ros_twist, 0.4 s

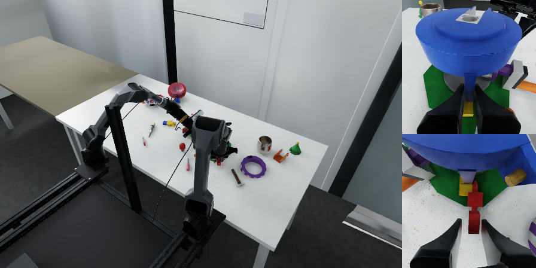R 333 -167 43, 19 15 -97, 64 -77 0, 26. L 420 -20 48, 4 -87 -49, -100 -5 1, 12. Camera -458 -636 948, 63 45 -63, 59 -81 1

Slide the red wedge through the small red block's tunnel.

right_twist: {linear: {x: -0.005, y: -0.002, z: 0.022}, angular: {x: 0.00, y: 0.00, z: 0.00}}
right_gripper: {position: 0.026}
left_twist: {linear: {x: 0.000, y: 0.000, z: 0.000}, angular: {x: 0.00, y: 0.00, z: 0.00}}
left_gripper: {position: 0.000}
